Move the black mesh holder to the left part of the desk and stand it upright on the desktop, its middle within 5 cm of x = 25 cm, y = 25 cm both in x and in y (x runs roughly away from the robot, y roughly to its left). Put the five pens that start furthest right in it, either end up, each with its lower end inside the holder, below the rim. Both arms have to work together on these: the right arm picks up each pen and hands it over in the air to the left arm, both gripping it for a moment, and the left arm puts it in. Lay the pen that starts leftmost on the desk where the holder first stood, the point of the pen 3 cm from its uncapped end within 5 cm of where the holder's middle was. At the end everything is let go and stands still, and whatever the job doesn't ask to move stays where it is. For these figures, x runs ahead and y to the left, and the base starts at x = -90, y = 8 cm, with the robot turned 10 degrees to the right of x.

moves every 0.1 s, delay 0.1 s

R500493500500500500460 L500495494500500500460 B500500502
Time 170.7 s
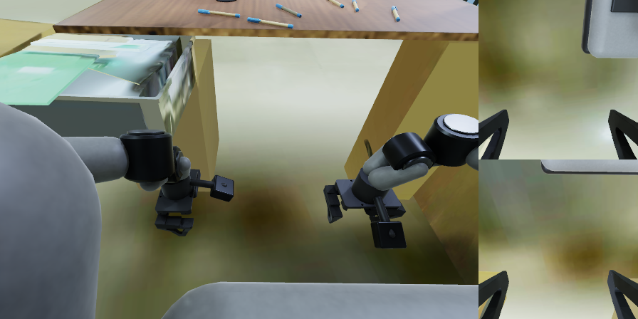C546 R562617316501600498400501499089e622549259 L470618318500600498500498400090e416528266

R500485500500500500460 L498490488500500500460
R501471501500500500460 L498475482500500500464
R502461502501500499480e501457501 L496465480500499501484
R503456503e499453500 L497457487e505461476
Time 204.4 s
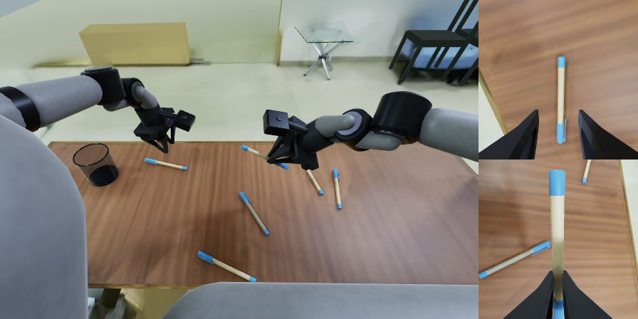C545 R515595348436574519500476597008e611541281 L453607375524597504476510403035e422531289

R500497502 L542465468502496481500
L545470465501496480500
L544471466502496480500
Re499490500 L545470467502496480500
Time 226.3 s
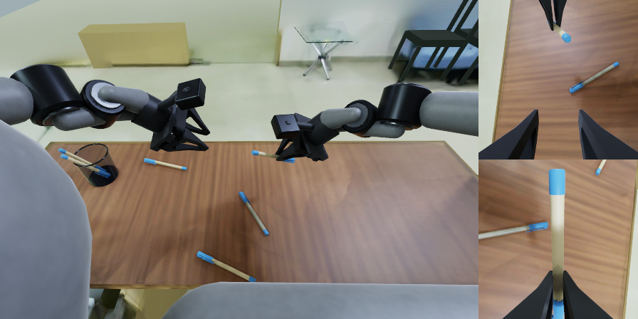C545 R519596352437576515488471595008e607527284 L489579346574565517499526403036e413513263

R486492489496513505493 L535496495500502495500
R494497495498507502493 L517499497
R498499498 L506499498
hold
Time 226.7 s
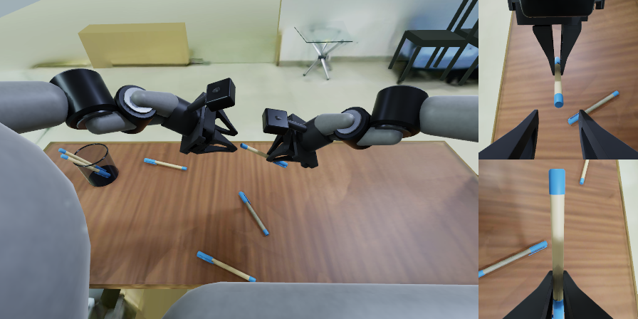C545 R515594349436574520500473596008e607526283 L497578345577562515498526404036e414515267

hold
hold
hold
hold
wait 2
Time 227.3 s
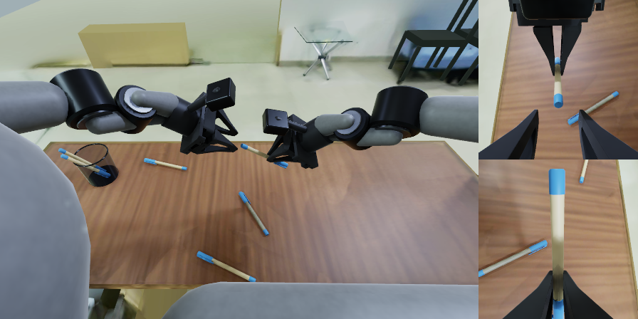C545 R515594349436574520500474597008e607526283 L497578345577562516498526403036e414516267

L502502500
L504504501
L509509502
L511513503
L514515502
L513515503
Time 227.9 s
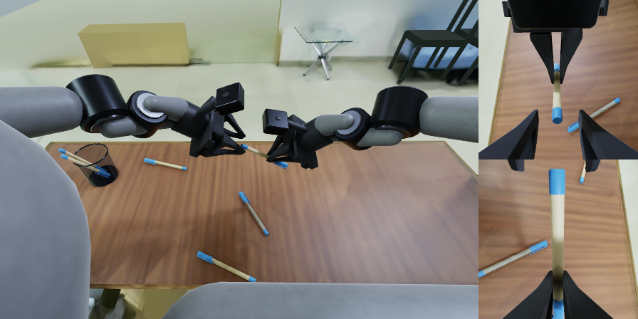C545 R515594349436574520500474597008e607526283 L503582345578561515498526403036e414519271

L510511504
L506508503
L502505502
L499503502
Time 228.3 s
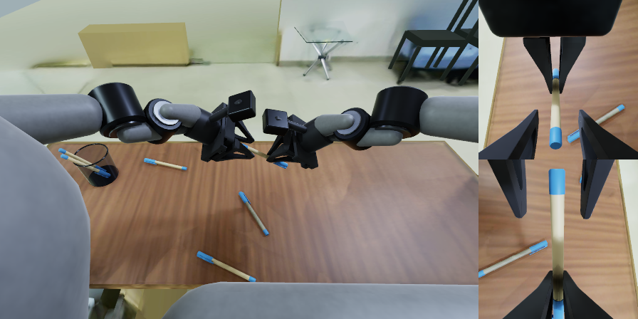C545 R515594349436574520500474597008e607526283 L506584345578561515498526403036e415521274

L497502502500500501465
L497502502500500501465
L498502501500500501479
L499501501500500501493
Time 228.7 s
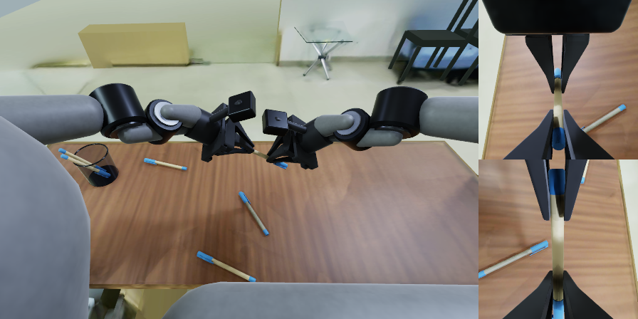C545 R515594349436574520500474597008e607526283 L506584346578561515498526403009e415521274

L499501501500500501493
L499501500500500500493
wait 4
R500499500500500500529
R500499500500500500529
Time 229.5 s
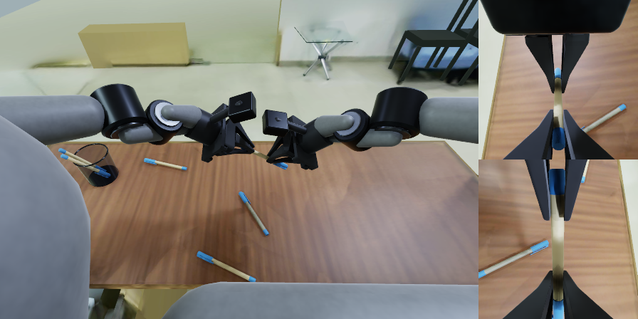C545 R515595349436574520500474597013e607526283 L506585346578561515498526403009e415522274

R501499500500500500523
R500499500500500500505 L502498499
L502498499
L501498500
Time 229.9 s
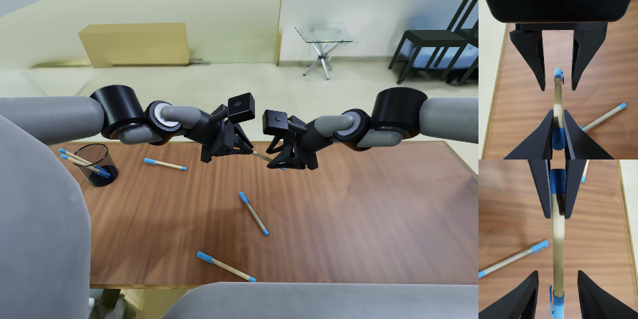C545 R515594348436574520500474597035e608525282 L505585346577562515498525403009e415520272

hold
R506494495 L492492499
R512490490500499500500 L483486497500500501493
R507496490503488496500 L461480500501498505493
R499508490506478492500 L449476501501498507493
R493513492508473491500 L438478507501497509493
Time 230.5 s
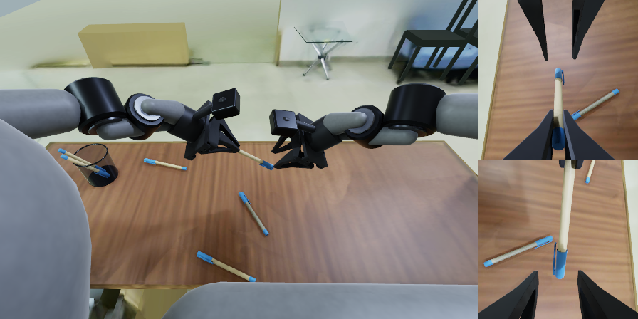C545 R517594345438577512480469593035e608524282 L490580345572567515497525403009e414515265

R491512493508472490500 L435483510501496510493
R492511495508471490500 L432490513501496511493
R491511495508471490500 L433492512501497511493
R492511496508472490500 L433493513501497510493
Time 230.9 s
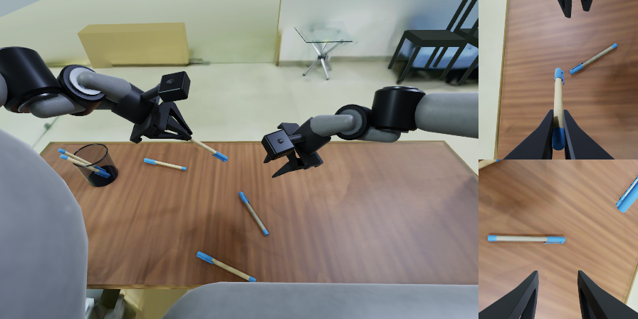C545 R515599343447585498442465574035e604527287 L464576350561577518498525403009e413509258

R492510496509471490500 L433492512501497510493
R492509497509471490500e487512518 L433493512501497511493
R492509498509472490500e485513518 L434495511500497511493
R491511498508472490500 L435495511500497510493
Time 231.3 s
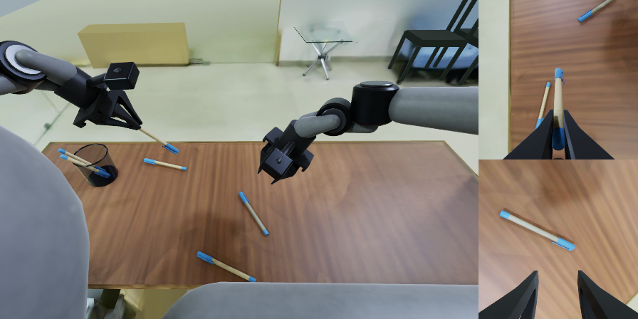C545 R513602342460591492417467544035e600529293 L440574354550584521498525403009e413509257

R492514495508471489500 L435495512500497510493
R491512496508471490500 L437496512500498510493
R490509497508471490500 L438496512500498510493
R491509499509472490500 L440497511500498509493
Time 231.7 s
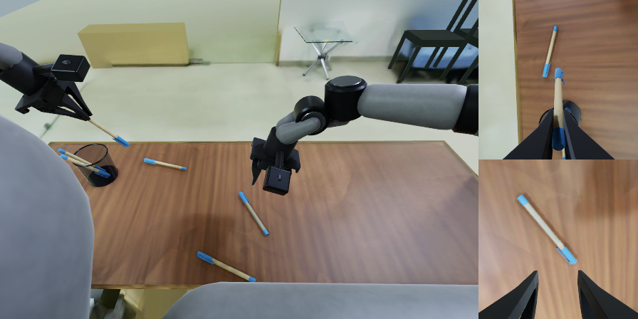C545 R510608340478597489402479504035e592533300 L413572359536590523499526403009e413511261

R491508499510471490500 L442497510500498509493
R492508499509472490500 L457499508500499506493
R492509499508473490500e477511513 L471500506500499503493
R493508499506480493500e482511509 L488501504
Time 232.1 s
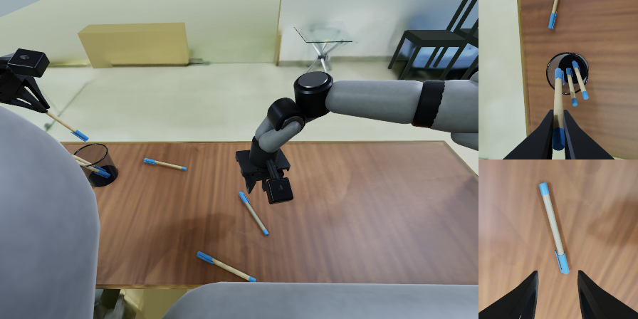C545 R508612339496600496407494464035e584535305 L393571363526593525499526403009e412514267

R493506499504486496500 L498501502
R498504500503493497500
R500502501502498498500 L501498501
hold
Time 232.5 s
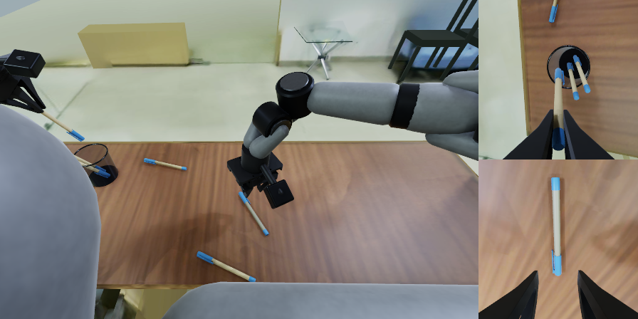C545 R507613339499600499411499454035e580537307 L392571363526593525500526403009e412515268

hold
hold
hold
hold
hold
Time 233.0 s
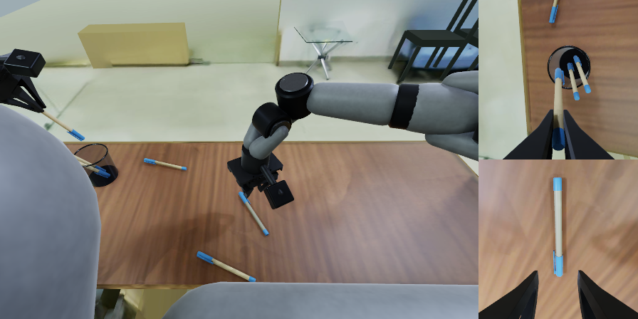C545 R507613339500600500411500454035e579538308 L393571363526593525499526403009e412516268

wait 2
R499508501 L501508500
R499516501500499500500 L501516501
R498530500 L502533502
R498538501498498501500 L504546501
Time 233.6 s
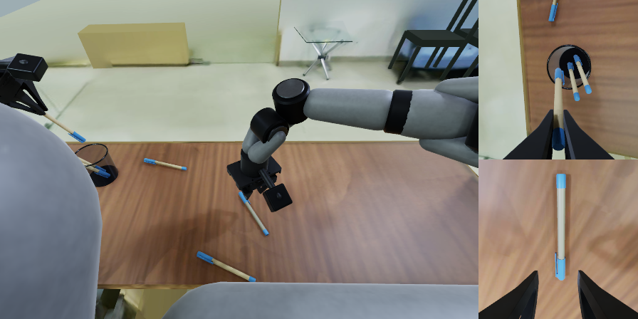C545 R507622341502600502412502453035e578543308 L393579364525593526499527404009e412519270

R497534498498498501500 L505554500
R496525497 L505552501
R496513499 L505539502
R497507500 L502530500
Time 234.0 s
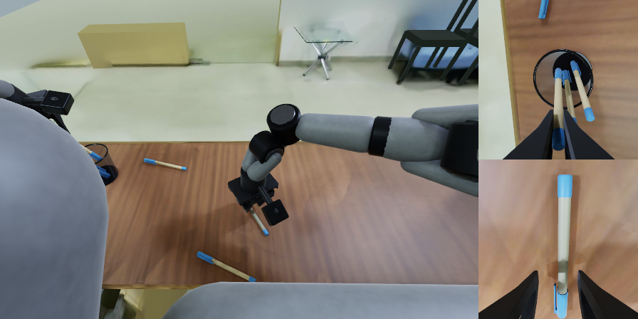C545 R506631340502600501413502452035e576549308 L395596365526593524499526403009e412524272

R499504500 L500519500
R499502500 L499512500
R498501500 L500506500
R498501500 L499503500
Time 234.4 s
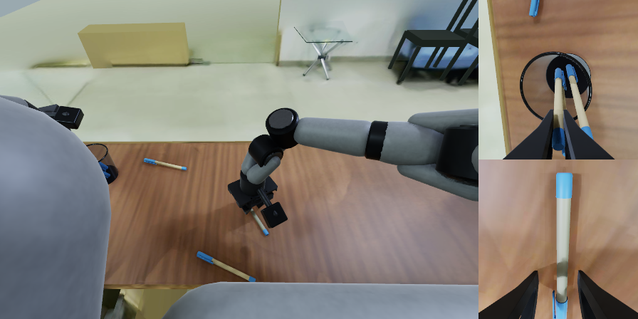C545 R507633340502600501413502451035e576551308 L396601365526593524499525403009e412527274

R498501500499500501465 L499500501500500501519
R498501499499501501465 L499500500500500501519
R502501501500501500479 L499500500500500500516
R503500502500501500494
